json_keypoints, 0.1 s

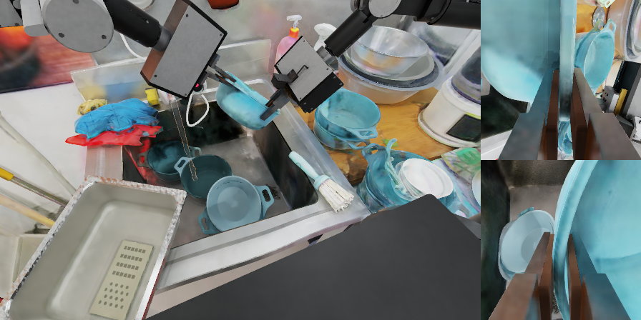R 496 -234 411, 10 65 -75, 99 -12 3, 6. L 546 -164 485, 14 -71 -69, 15 -67 72, 5. Base. Head -22 53. Camera 130 -22 772, 56 -23 -79, -37 -93 1
{"right": {"points": [483.2, -312.2, 501.1, 482.7, -232.5, 410.5, 508.7, -235.7, 411.3]}, "left": {"points": [529.1, -78.9, 568.1, 547.7, -172.6, 494.3, 544.0, -155.7, 476.2]}, "base": [0.0, 0.0, 0.000], "head": [-0.383, 0.924]}

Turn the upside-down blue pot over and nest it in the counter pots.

{"right": {"points": [483.0, -312.2, 501.2, 485.8, -232.8, 410.6, 505.6, -235.4, 411.2]}, "left": {"points": [528.4, -79.0, 567.1, 550.1, -183.2, 504.7, 540.7, -145.1, 463.7]}, "head": [-0.381, 0.922]}
